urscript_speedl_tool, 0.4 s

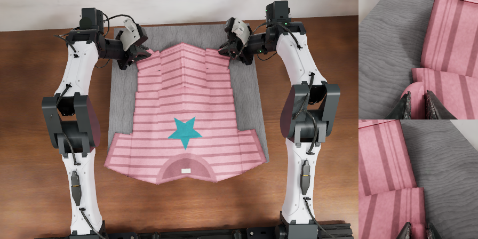R 129 795 544, -81 55 20, 26 3 96, 12. L -113 795 535, 79 56 27, 33 -2 -94, 12. Camera 911, -1 93 36, 100 1 0

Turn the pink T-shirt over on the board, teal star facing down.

speedl(in_tool([0.002, -0.001, 0.000, 0.00, 0.01, 0.00]), a=5) # right
rq_move(255) # right
speedl(in_tool([0.000, 0.001, 0.000, 0.00, 0.00, 0.00]), a=5) # left
rq_move(255) # left
